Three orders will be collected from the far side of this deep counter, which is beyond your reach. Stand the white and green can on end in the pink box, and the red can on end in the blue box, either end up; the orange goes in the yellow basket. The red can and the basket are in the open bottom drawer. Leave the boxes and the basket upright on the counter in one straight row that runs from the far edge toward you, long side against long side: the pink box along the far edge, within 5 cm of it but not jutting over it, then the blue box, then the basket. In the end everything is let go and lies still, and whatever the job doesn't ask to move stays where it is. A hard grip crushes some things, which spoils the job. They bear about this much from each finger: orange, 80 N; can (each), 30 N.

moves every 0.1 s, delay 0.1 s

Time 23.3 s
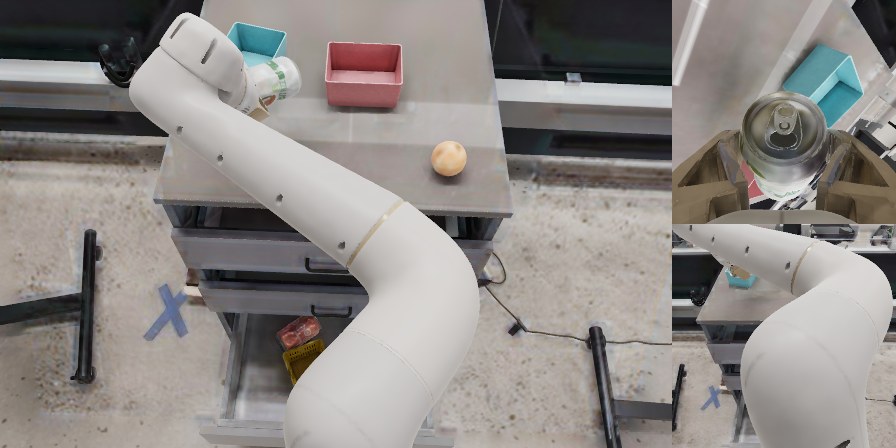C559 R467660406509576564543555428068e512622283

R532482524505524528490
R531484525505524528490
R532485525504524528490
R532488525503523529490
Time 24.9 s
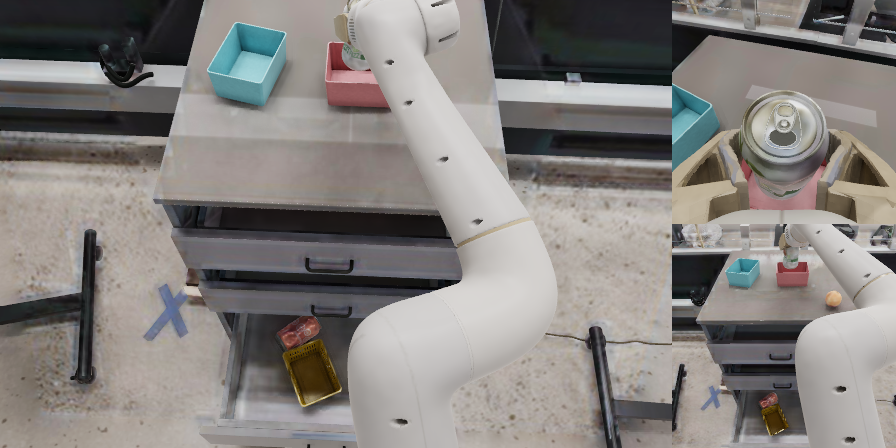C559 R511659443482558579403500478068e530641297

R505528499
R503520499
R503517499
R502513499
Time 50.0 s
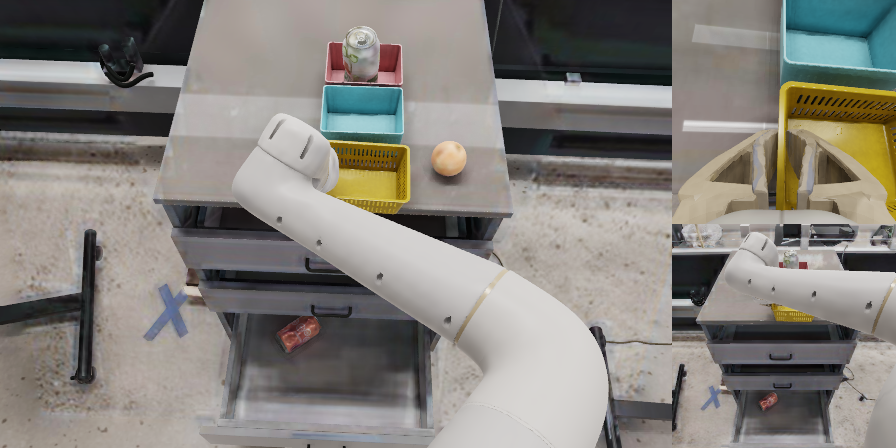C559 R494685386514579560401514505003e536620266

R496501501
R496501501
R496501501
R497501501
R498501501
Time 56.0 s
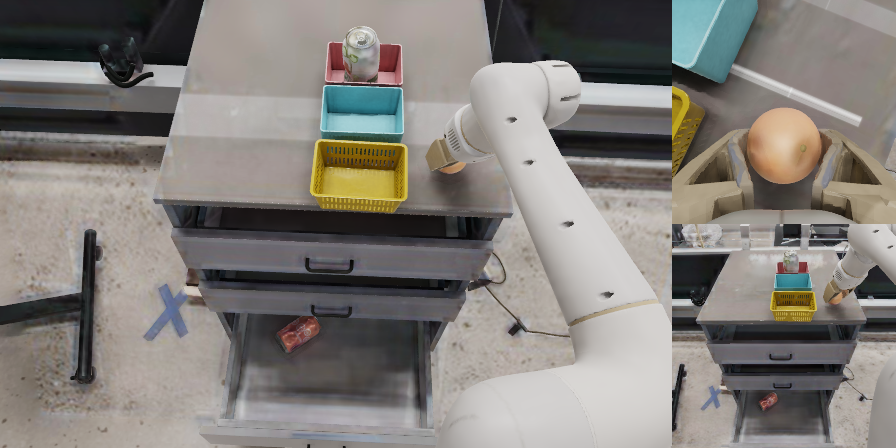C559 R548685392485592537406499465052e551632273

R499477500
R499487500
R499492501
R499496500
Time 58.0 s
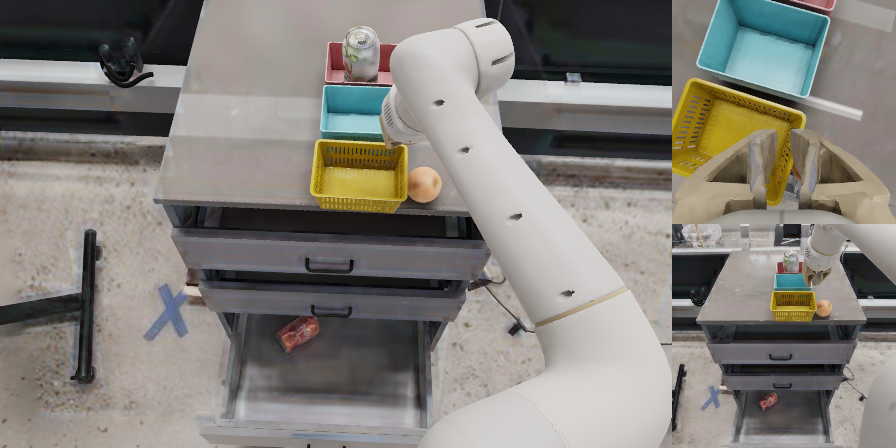C559 R524667386490591540403499476010e542622267

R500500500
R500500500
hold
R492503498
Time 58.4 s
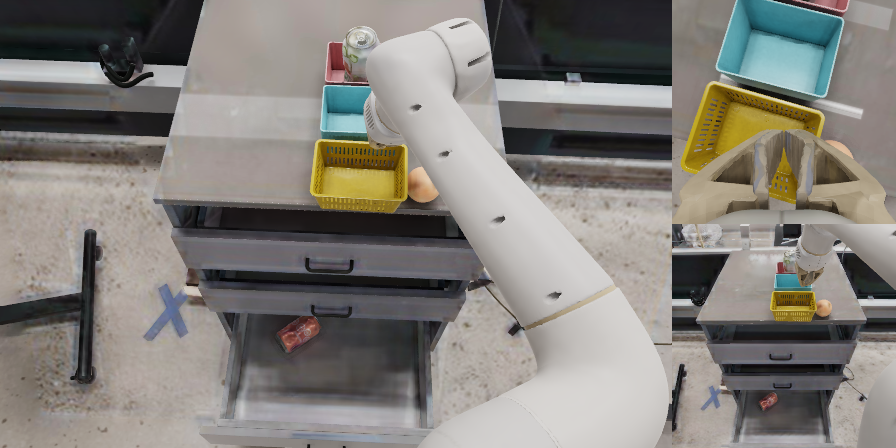C559 R518666385491591540402499479000e540620265

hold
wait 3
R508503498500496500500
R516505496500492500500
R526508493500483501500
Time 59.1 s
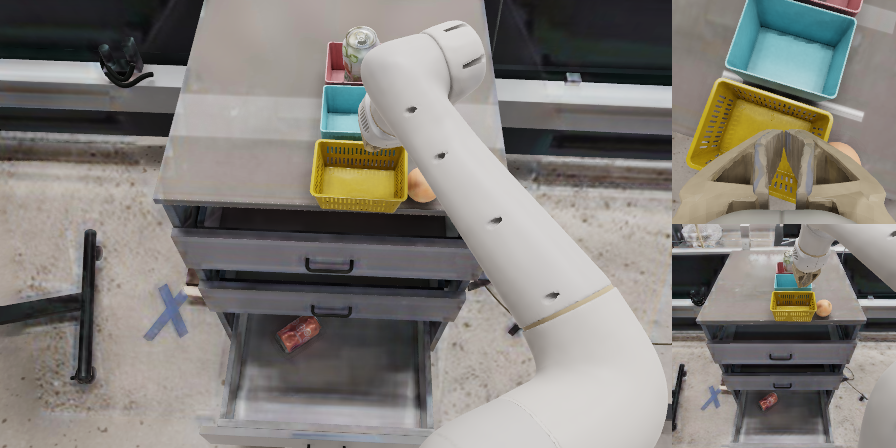C559 R517667384489591540404499474000e541621265

R527509493500474502500
R532509494502469503529
R533510493503466503529
R535511493505466504540
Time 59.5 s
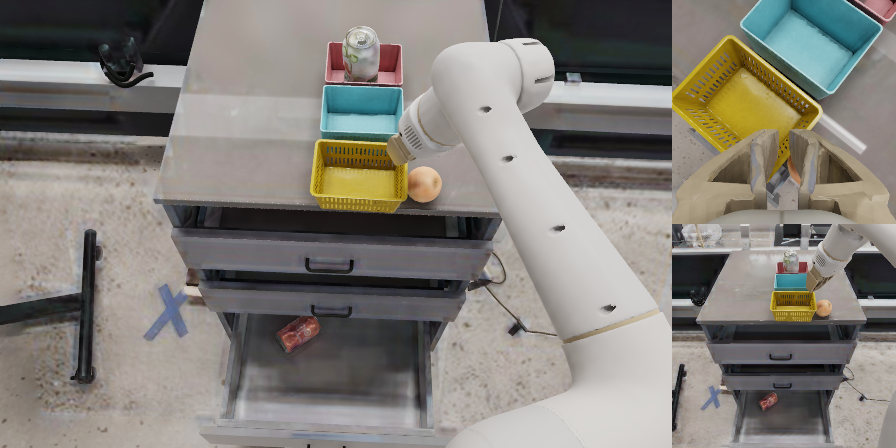C559 R526669380471590533423499436017e548624264

R534511494507466506540
R533511494508470506540
R531511494508474506540
R527510494506483504537
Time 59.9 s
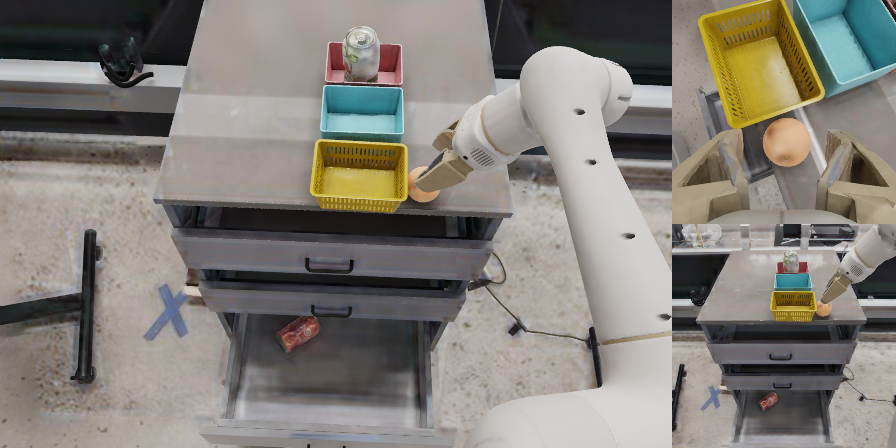C559 R536672377450584524463505407076e556632268

R525510496503491503522
R515504497501496501508
R508503500
R504501500
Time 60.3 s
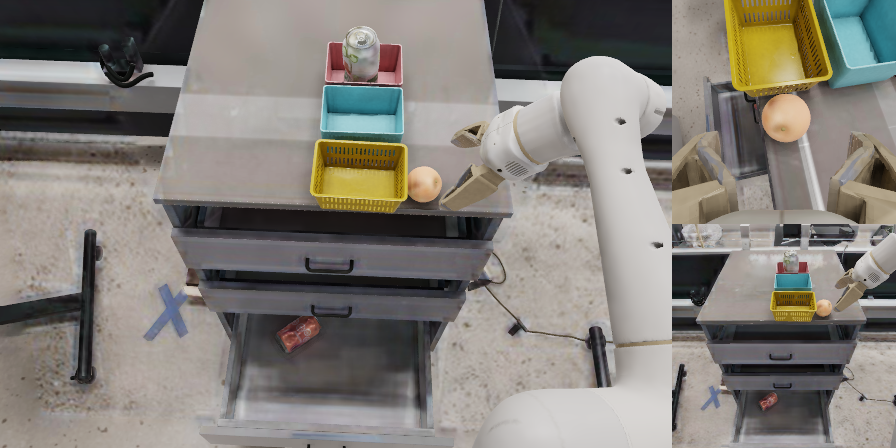C559 R543675375445581520476508403105e561637270

R503501500
R503500500
R503500500
R502501500
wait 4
R495507501
R491514503
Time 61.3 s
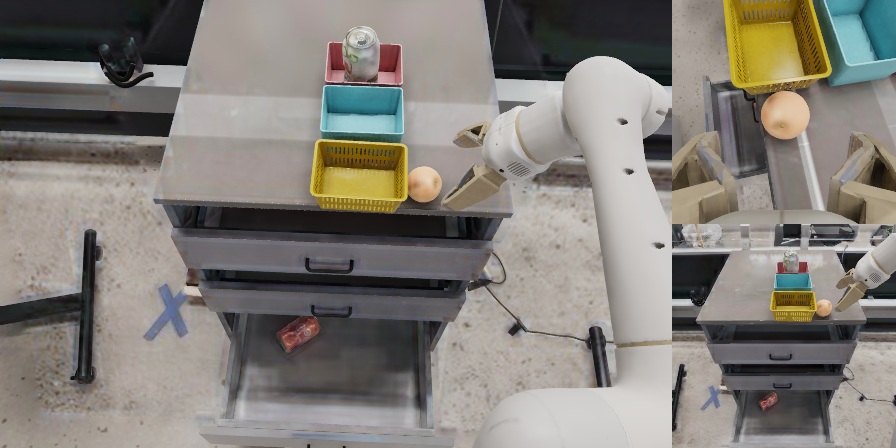C559 R544676375445581521475508403105e561637270

R485519503
R482521504
R483519503
R485516503
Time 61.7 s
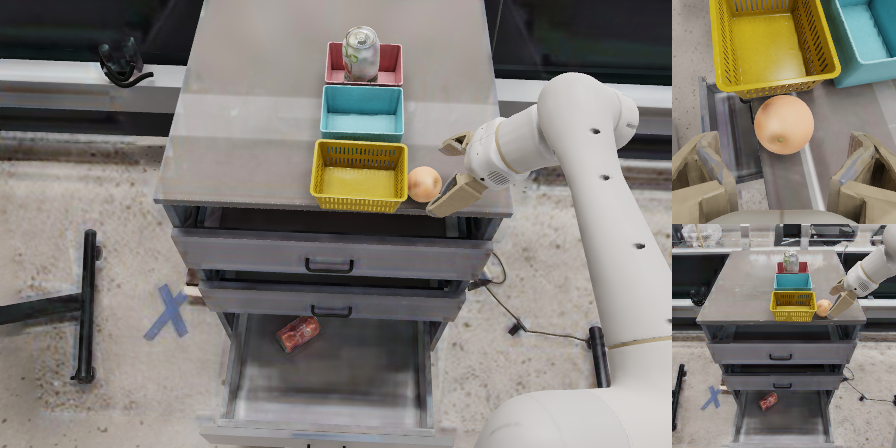C559 R539684377445581521475508403105e561637270

R487512503500499500472
R488510502500499500472
R490508502500500501483
R491506501
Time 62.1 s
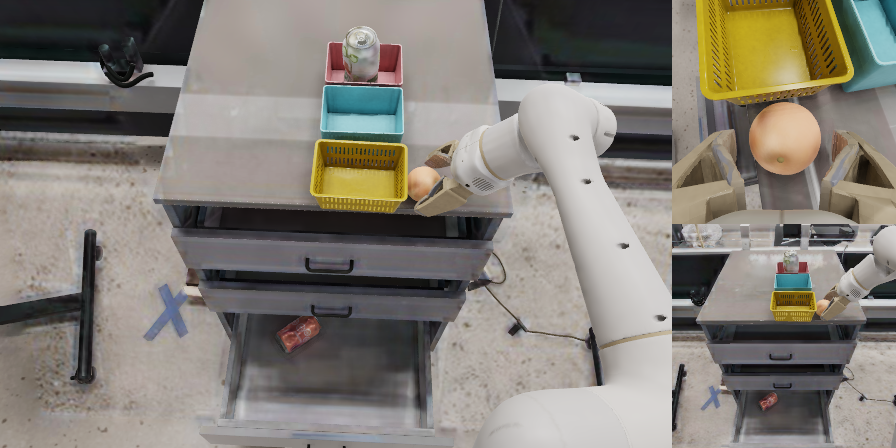C559 R536689378445581521475508403080e560637270

R494503501500499500460
R496500500500499500460
R497499500500500500460
R497500500500500500460
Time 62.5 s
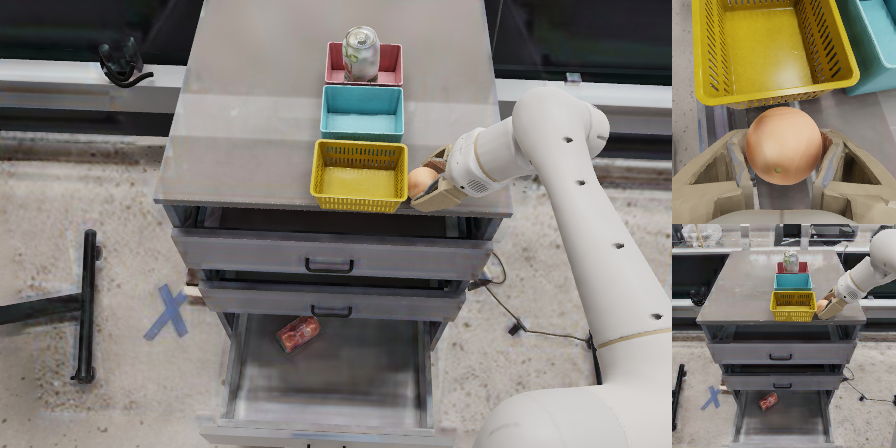C559 R534690379445581521475508403053e560637270

R497499500500500500460
R497499500500500500460
R501493499
R507487497
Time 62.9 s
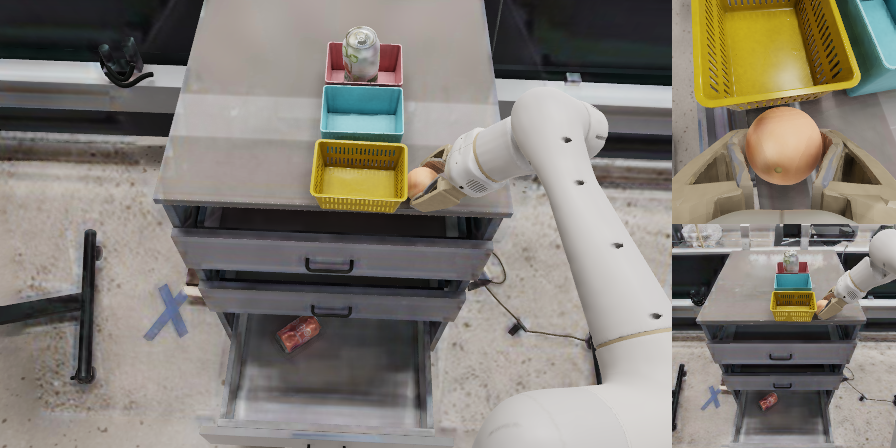C559 R534690379445581520475507403053e560637270

R513478496
R517473495
R515476496
R512481498
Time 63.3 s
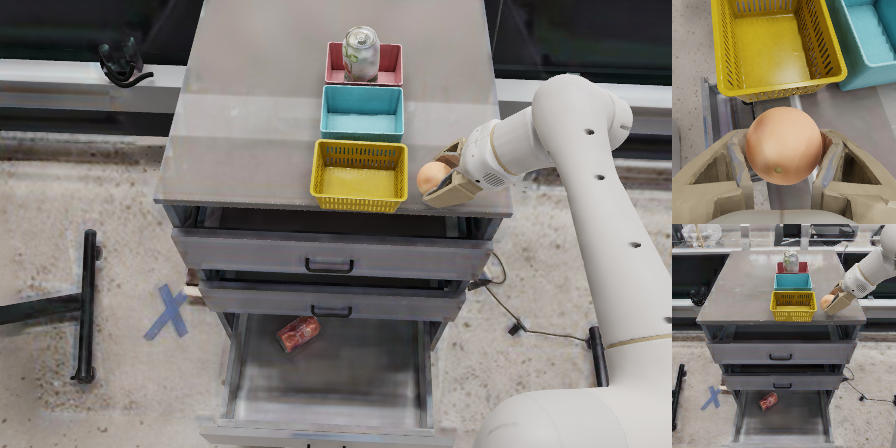C559 R539683377445581520475507403053e560637270

R506489499
R502496501
hold
hold
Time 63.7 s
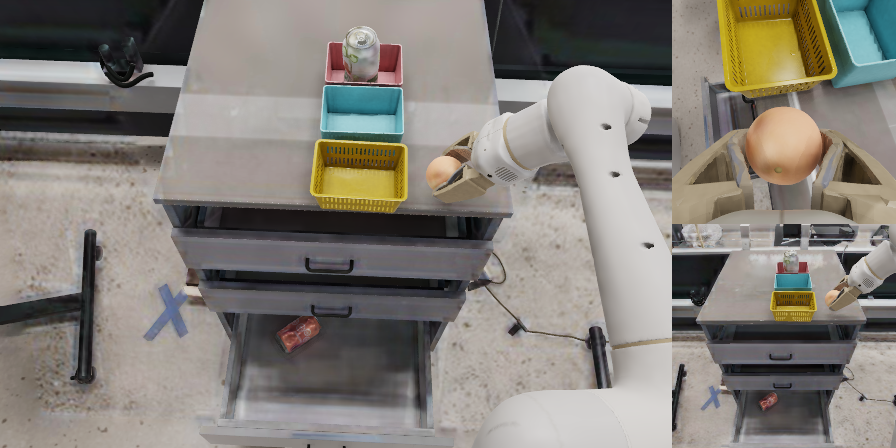C559 R541679376445581521475508403053e560636270

hold
R494492501500501500490
R489484502499502499490
R480473503496512497490
R475466504494521496490
R468463503493527495490
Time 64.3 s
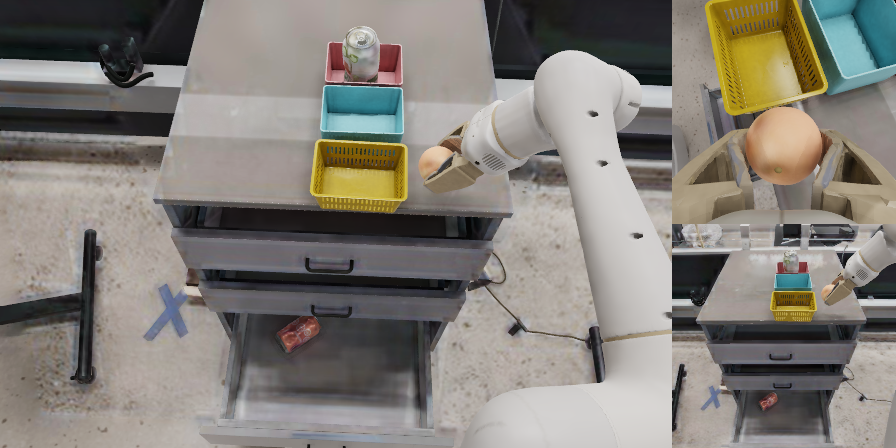C559 R538675377448583522467504406053e557634270

R465464504492532494490
R460470504494531494490
R458477504496529495490
R460495503497528497490
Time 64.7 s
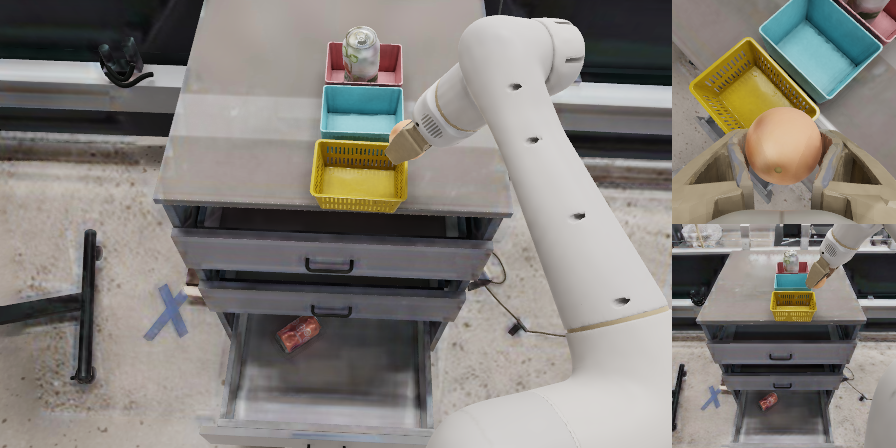C559 R526662380467589531428498431053e545624267

R462508503499528498490
R470526501499527498490
R476536500500525498490
R486540499500514499490
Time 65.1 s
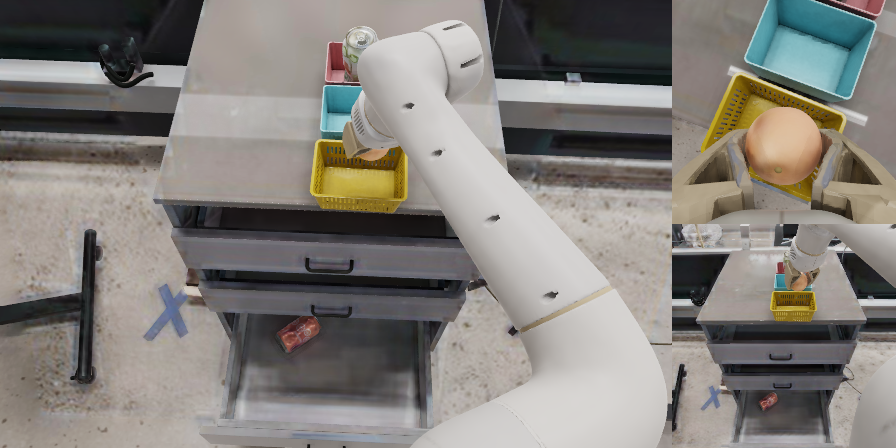C559 R512668382488591539404499473052e537618264

R491537498500504500490
R500530498
R502525498
R503520499
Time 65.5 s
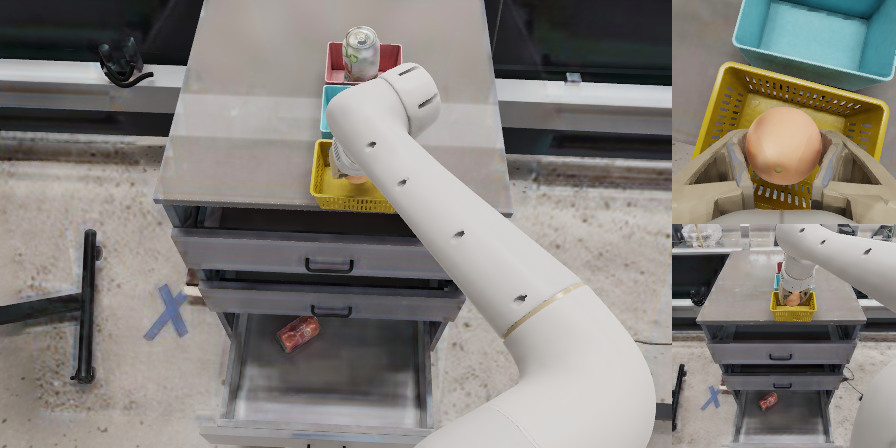C559 R509682382491591540402499481052e537617263

R502518499
R502514499
R502512499
R502507500
